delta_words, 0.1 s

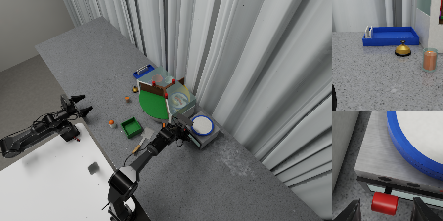R 94 959 482, 39 77 51, 79 1 -62, 38. L -479 972 679, 80 6 60, 60 0 -80, 100. Camera 1065, 0 84 54, 100 0 0

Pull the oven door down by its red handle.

R right 4 down 6 away 6 tipaway 1 close 1
